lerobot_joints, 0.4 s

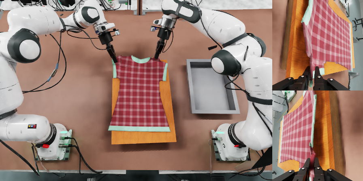R joints 25 56 1 -59 37 78 -62, 474 -98 144, -73 30 -61, 65 2 -76, 11. L joints -1 45 -29 -87 -20 93 57, 446 162 144, -71 -36 -60, -64 -3 77, 13. Camera -89 22 1038, 35 1 -94, 0 -100 -1
{"right_j1.pos": 25.5, "right_j2.pos": 56.4, "right_j3.pos": 0.6, "right_j4.pos": -59.3, "right_j5.pos": 36.6, "right_j6.pos": 77.9, "right_j7.pos": -61.9, "right_grip.pos": 12, "left_j1.pos": -1.4, "left_j2.pos": 44.8, "left_j3.pos": -28.6, "left_j4.pos": -87.0, "left_j5.pos": -20.3, "left_j6.pos": 93.5, "left_j7.pos": 57.0, "left_grip.pos": 14}

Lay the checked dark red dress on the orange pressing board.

{"right_j1.pos": 25.1, "right_j2.pos": 60.8, "right_j3.pos": 0.6, "right_j4.pos": -53.5, "right_j5.pos": 36.6, "right_j6.pos": 76.5, "right_j7.pos": -61.6, "right_grip.pos": 0, "left_j1.pos": -2.0, "left_j2.pos": 47.7, "left_j3.pos": -28.1, "left_j4.pos": -83.9, "left_j5.pos": -19.3, "left_j6.pos": 93.3, "left_j7.pos": 57.2, "left_grip.pos": 0}
